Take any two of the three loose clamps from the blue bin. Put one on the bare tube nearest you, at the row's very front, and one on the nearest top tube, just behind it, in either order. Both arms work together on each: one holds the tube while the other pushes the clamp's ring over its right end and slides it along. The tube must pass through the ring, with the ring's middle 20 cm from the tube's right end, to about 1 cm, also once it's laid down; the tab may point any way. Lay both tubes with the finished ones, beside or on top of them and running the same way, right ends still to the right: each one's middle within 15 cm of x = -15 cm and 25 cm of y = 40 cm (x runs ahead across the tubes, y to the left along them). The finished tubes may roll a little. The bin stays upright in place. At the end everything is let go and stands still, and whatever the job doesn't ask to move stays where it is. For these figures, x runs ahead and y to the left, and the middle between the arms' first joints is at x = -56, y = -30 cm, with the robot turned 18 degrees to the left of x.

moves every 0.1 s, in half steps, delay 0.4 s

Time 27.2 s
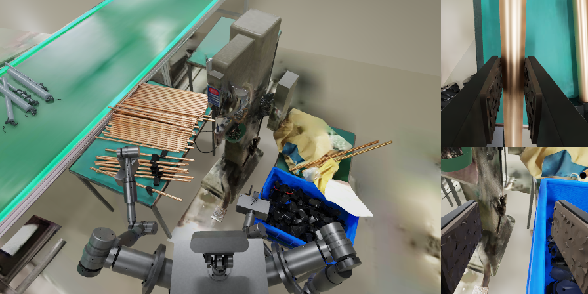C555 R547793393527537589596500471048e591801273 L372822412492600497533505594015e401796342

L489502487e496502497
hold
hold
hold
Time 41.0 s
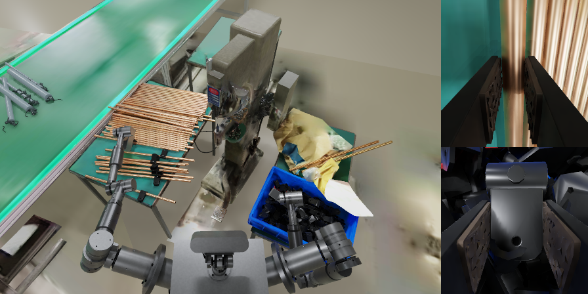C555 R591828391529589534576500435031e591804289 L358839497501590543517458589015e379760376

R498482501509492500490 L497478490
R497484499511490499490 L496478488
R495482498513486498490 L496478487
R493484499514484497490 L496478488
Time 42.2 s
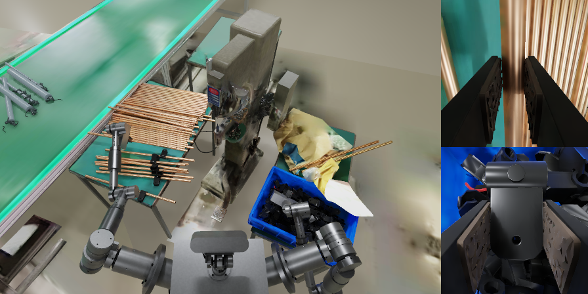C555 R588816391521579558588510453031e603801276 L356823491501590543517457589015e381768372

R496484497514486497490 L495486480
R496484497514486497490 L495486480
R495482498514484497490 L496486478
R496484496514486497490 L496486478
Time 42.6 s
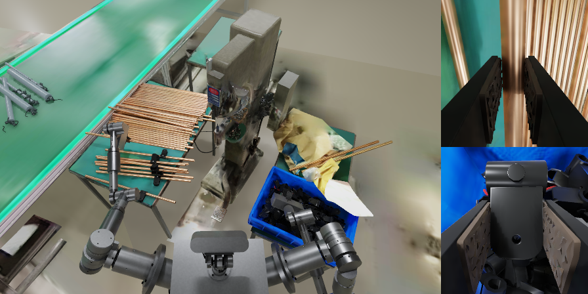C555 R587812391515571569593514465031e613796267 L355819487501590543517457589015e381770370

R495484498514486497490 L497488479
R495484498510488497490 L495486480
R495482498508490498490 L494486479
R495482498508492498490 L494486479
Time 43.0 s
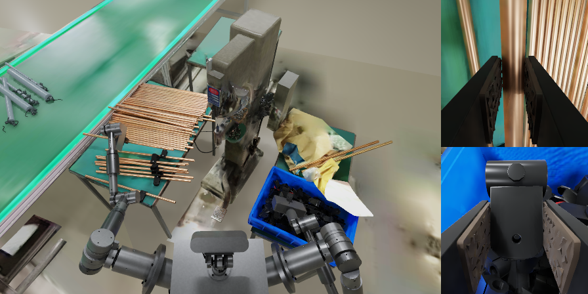C555 R585808391508563578596516478031e624790259 L354816483501590543517457589015e381773368

R495484498508492498490 L497486479
R493484499509492500490 L497486479
R495484498508492498490 L494486479
R494484496506492499490 L495488480
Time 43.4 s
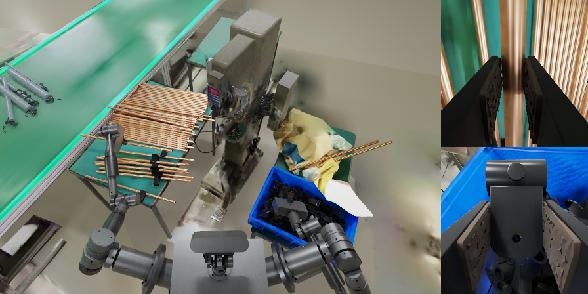C555 R584804391502556583598516487031e633784255 L353813478501590543517457589015e381776366

R493484499506492499490 L497488479
R496488500506496499490 L497490486
R497492499504498500490 L498494492
L498498496
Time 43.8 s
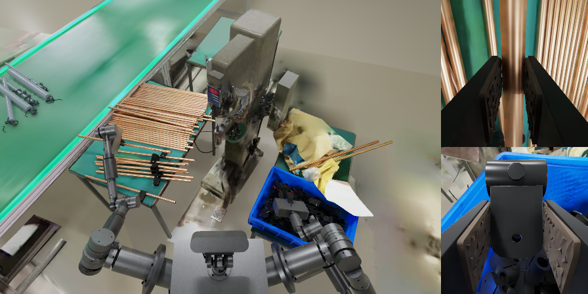C555 R582801391497551586599516494031e637780253 L352809474501590543517458589015e381777364

hold
hold
hold
L510496502e503500501
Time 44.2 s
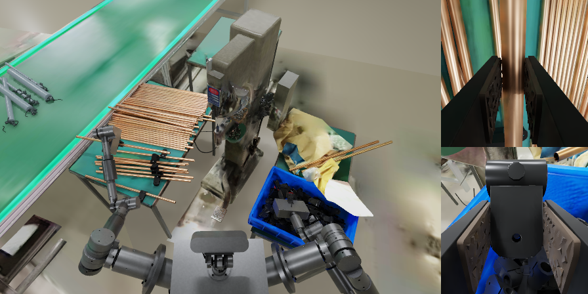C555 R582799391494548588599516498031e640777252 L351808471501590543517458589015e381779363

L536488509501500497490e508498503
L573478517500502496490e513494509
L610468524499504494490e521490512
L641460524501504493490e528490515
L669456517501506493490e534488514
L692454505498508492490e538484519
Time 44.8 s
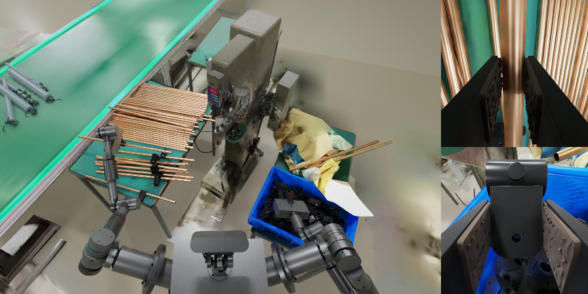C555 R582799391494548588599516498031e640777252 L356806472502590543517458589015e382778363

L708454491496508493490e544480521
L716458471493508495490e548478521
L723464450492508497490e550476520
L720472431493508499490e553476516
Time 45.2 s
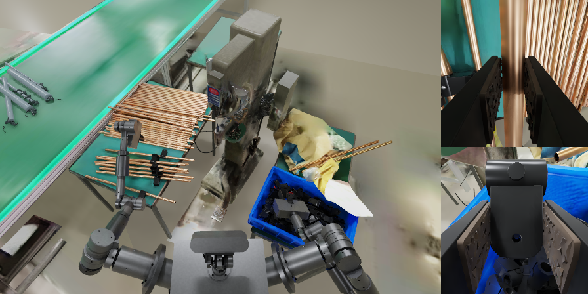C555 R582799391494548588599516498031e640777252 L389798476509590542517457589015e388776366

L707482413492508502490e554476515
L689492400490508507490e555474513
L668500392491506509490e555472511
L647504387494504510490e553476507
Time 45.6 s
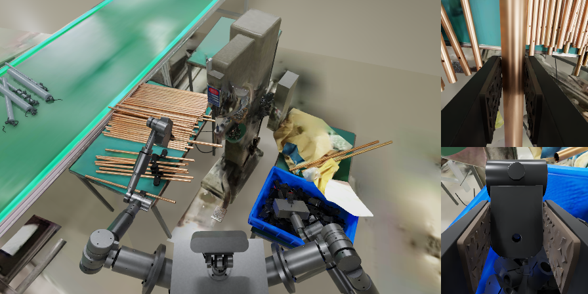C555 R582799391494548588599516498031e640777252 L436790469515592537519461590015e398771371

L621512389495504512490e548478503
L594516398495502513490e543480501
L574518410497502513490e538484499
L553516427498502510490e530488498
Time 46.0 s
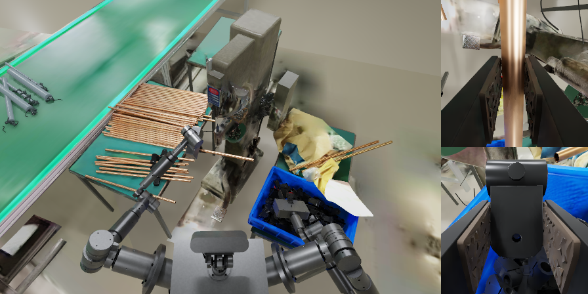C555 R582799391494548588599516498031e640777252 L475789447512595530523468592015e410766373

L535514445499500507490e521490498
L520508468e511494499
L506502490e504498500
hold
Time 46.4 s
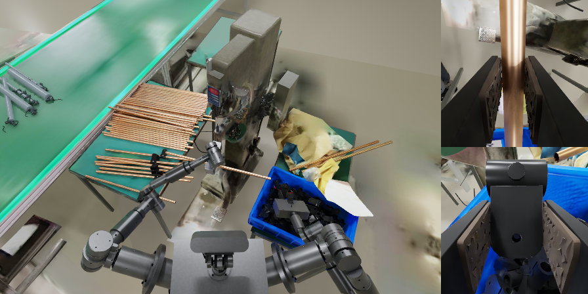C555 R582799391494548588599516498031e640777252 L494792426504596526527474593015e418762373

hold
hold
hold
R496500502
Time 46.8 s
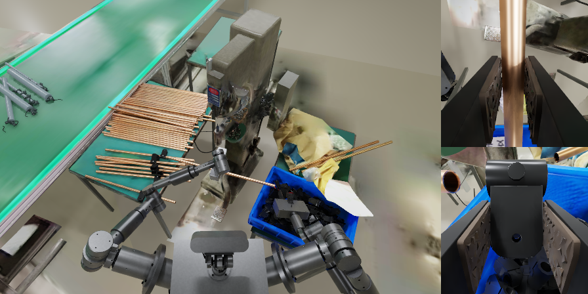C555 R581799391494548588599516498031e640777252 L498794420502597526528475593015e421761373

R492500502
R493500504
R495502503
R495500503499500498490
R494500501
R494500501
R495500503
R495500503
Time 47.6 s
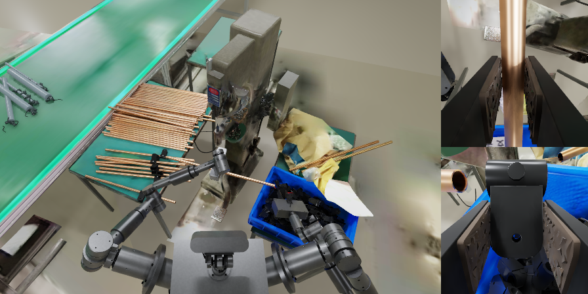C555 R580798391494548588599516498031e639778253 L498794420502597526528475593015e421761373

R494500501
R496500500e483508497
R496500502e484508499
R496500500
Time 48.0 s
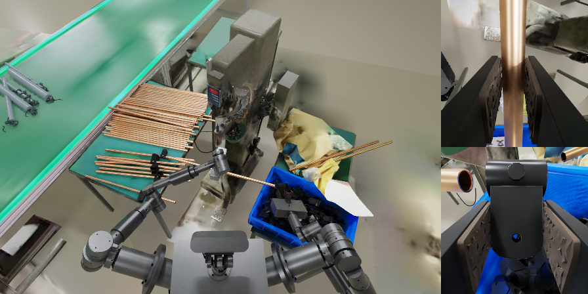C555 R579798391494548588599516498031e637780254 L498794420502597526528475593015e421761373

R494498501
R494500501
R496500500
hold
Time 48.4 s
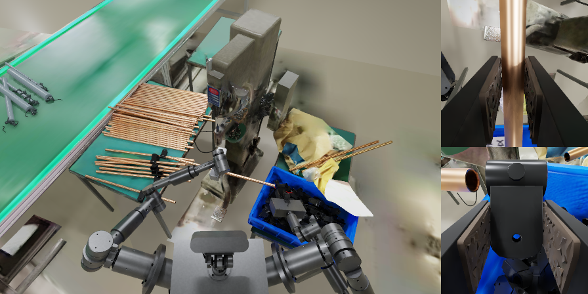C555 R577798391494548588599516498031e635781253 L498794420502597526528475593015e421761373

hold
hold
hold
R496500502
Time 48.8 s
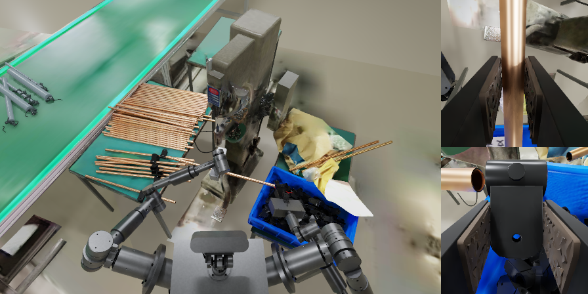C555 R577798391494548588599516498031e634782254 L498794420502597526528475593015e421761373

R494500505
R493500504
R492500502
R493498499
R495498498
R496498497
R497496495e488502495
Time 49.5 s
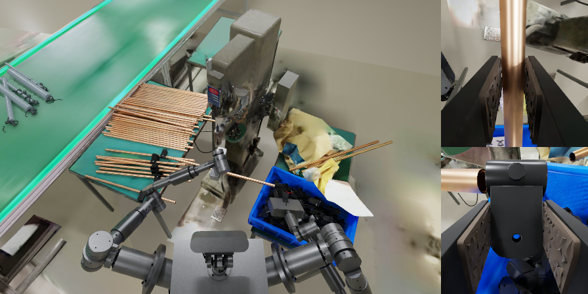C555 R575798392494548588599515498031e633783254 L498794420502597526528475593015e421761373

R497496495e489500492
R497496495
R497498495499504498490
R497498495500508496490
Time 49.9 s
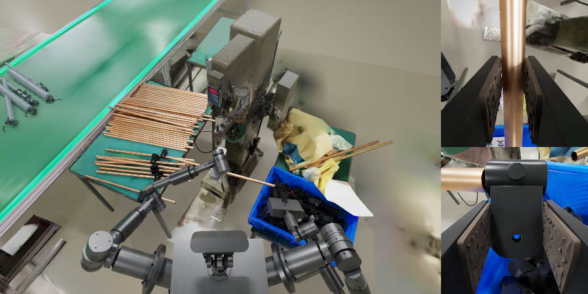C555 R575798392495548588599515498031e631784254 L498794420502597526528475593015e421761373

R496496497499512494490
R496496500498516492490
R496498500497512495490
R494498501497510495490
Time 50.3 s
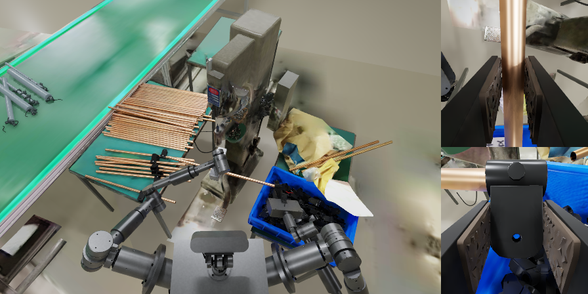C555 R574798391497548588599514496031e627785253 L498794420502597526528475593015e421761373

R494500501499512494490e445516507
R494498501499514494490
R496498500498508496490
R495498503499506498490
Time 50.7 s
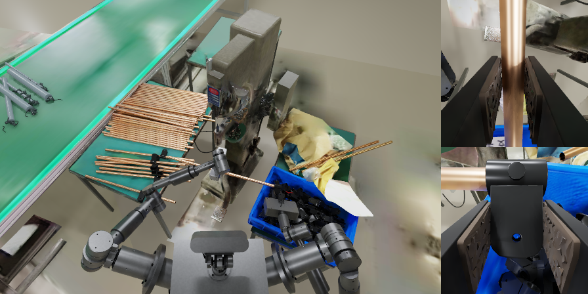C555 R573797390508550586599509486031e614788252 L498794420502597526528475593015e421761373

R496500502498508496490
R494500501497510495490
R495500503500508496490
R495500503499506498490
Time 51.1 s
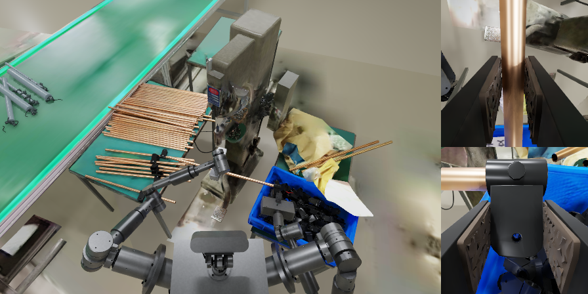C555 R572797390516550585598504479031e604790253 L498794420502597526528475593015e421761373

R495500503
R493500504499504498490
R495500503
R496500502e502508513
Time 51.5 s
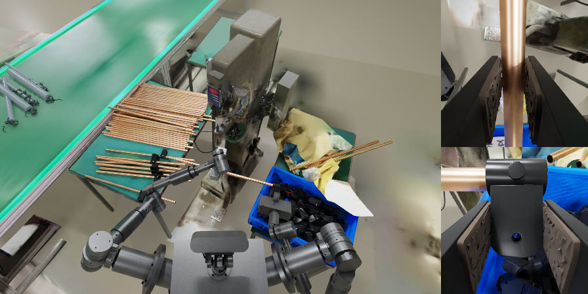C555 R571797390523550584596501473031e596792254 L498794420502597526528475593015e421761373

Re508508512
hold
hold
hold
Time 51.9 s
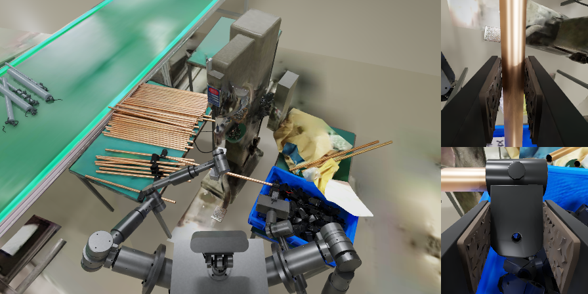C555 R570797391525550583596500471031e593792255 L498794420502597526528475593015e421761373

R495500503502502499490 L505500497
R491500504 L512500496
R485500505502500499490 L520500495
R480500505504500498490 L523498493
R479500506504500498490e508512521 L525498492
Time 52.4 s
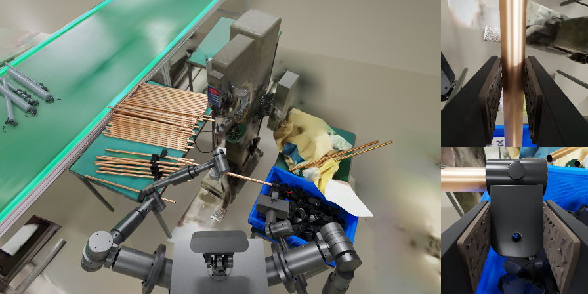C555 R570797391526550583596499471031e593793256 L498794420502597526528475593015e421761373

R478500509504498498490e510514524 L527500491e530502488
R478500509506498499490 L527500491e531502487
R479502508 L527500491
R479500508504500498490 L527498491
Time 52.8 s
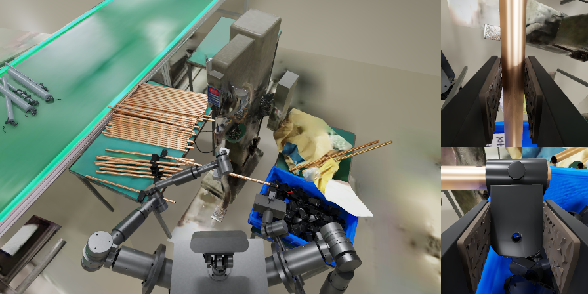C555 R566797392527548583595499470031e592794258 L502794419501597526528475593015e424760373

R477500507e501512524 L527498491
R477500507504500498490e505514529 L525500492
R478498509505500497490 L525498492
R479500508 L527498491
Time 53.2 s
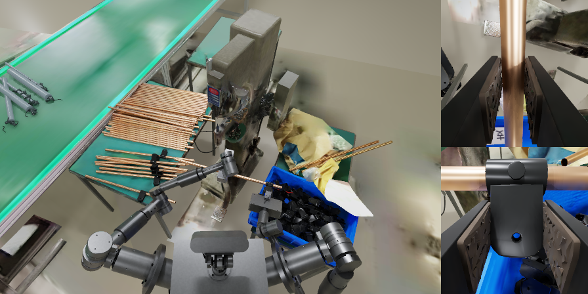C555 R562798394527546585596499470031e592796262 L507794417501597526528475593015e429760371

R479500508504500500490 L527500491
R479500508e504512527 L525500492
R479502506504500498490e506514530 L525498492
R477500507505500497490 L527498491
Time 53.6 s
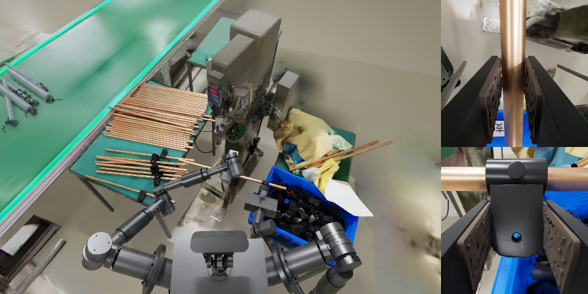C555 R557798396527542586596499471031e591798266 L513793415501597526528475593015e434758370

R479500508 L525500492
R487500506 L515500495
R488500504503500501490e509510522 L513498496
R487500504e512510528 L518498496
